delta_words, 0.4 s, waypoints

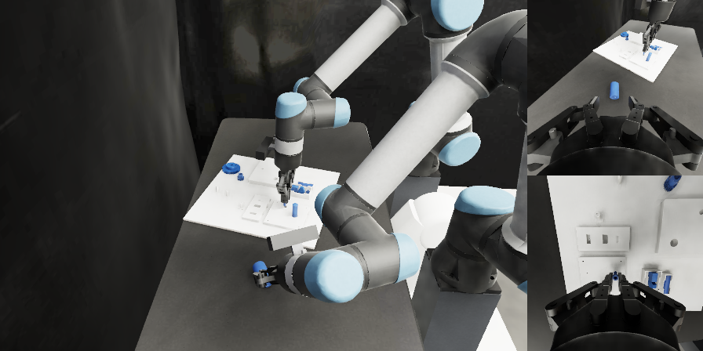R 65 714 991, -2 100 0, 32 1 95, 11. L 31 655 637, -27 67 69, 93 0 36, 59. Camera 771, 0 55 84, 100 0 0

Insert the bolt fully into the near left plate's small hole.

R right 2 down 4 tipright 1 close 11 L near 1 tipaway 0 open 1
